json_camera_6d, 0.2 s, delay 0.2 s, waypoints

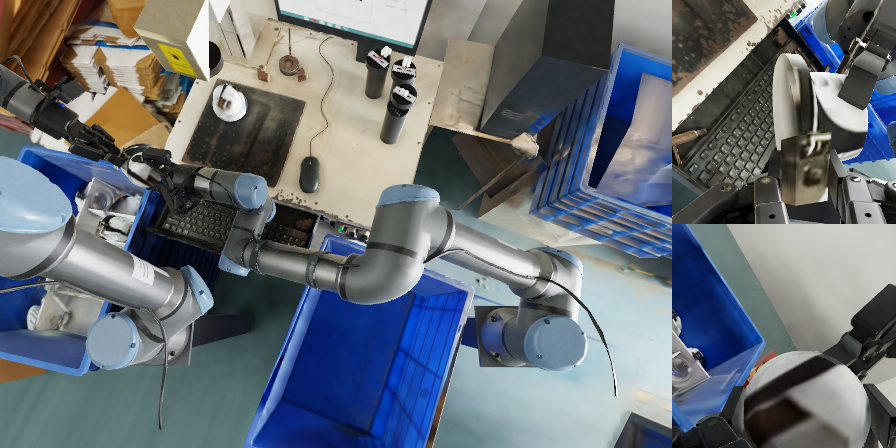R -476 -126 828, -96 -17 22, -3 -72 -69, 79. L -529 -160 826, 68 51 53, 21 56 -80, 31. Camera 979, 0 -24 -97
{"right": {"position": [-0.476, -0.126, 0.828], "rotation": [-0.274, 0.673, -0.687, -0.029, -0.720, -0.694], "gripper": 0.079}, "left": {"position": [-0.529, -0.160, 0.826], "rotation": [0.707, -0.655, -0.268, 0.209, 0.556, -0.804], "gripper": 0.031}}

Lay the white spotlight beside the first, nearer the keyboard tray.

{"right": {"position": [-0.476, -0.127, 0.828], "rotation": [-0.280, 0.673, -0.685, -0.016, -0.717, -0.697], "gripper": 0.038}, "left": {"position": [-0.529, -0.160, 0.826], "rotation": [0.706, -0.655, -0.270, 0.206, 0.555, -0.806], "gripper": 0.050}}
